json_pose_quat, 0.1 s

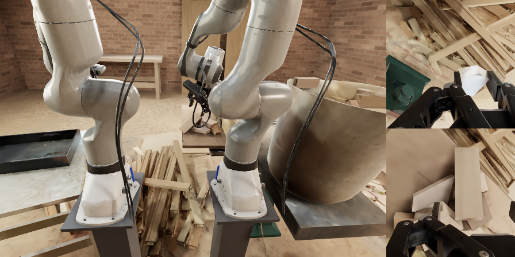R 424 -108 199, 24 20 -95, 72 62 32, 87. L 421 368 226, 17 -21 -96, 76 65 -1, 37. Camera -534 -7 599, 88 -8 -46, -7 -100 4
{"right": {"position": [0.424, -0.108, 0.199], "rotation": [0.068, 0.411, 0.898, 0.145], "gripper": 0.087}, "left": {"position": [0.421, 0.368, 0.226], "rotation": [0.123, 0.413, 0.900, -0.059], "gripper": 0.037}}

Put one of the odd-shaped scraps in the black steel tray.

{"right": {"position": [0.424, -0.110, 0.201], "rotation": [0.068, 0.411, 0.897, 0.145]}, "left": {"position": [0.417, 0.395, 0.210], "rotation": [0.124, 0.415, 0.899, -0.059], "gripper": 0.000}}
